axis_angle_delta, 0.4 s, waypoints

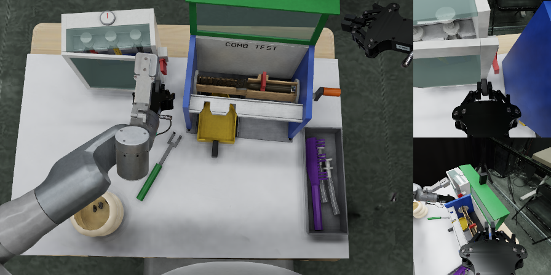R 509 -192 401, 47 73 -49, 84 -54 0, 5. L 490 154 120, 72 -7 -69, -10 -99 0, 13. Camera 176 40 1036, 22 0 -98, 1 -100 0

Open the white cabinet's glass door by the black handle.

right position: 0.0 0.0 0.0; rotation: -0.81 0.57 -0.14 0.1; gripper: 0.4
left position: -5.8 2.1 -0.2; rotation: 0.08 0.29 -0.95 17.0; gripper: 0.9
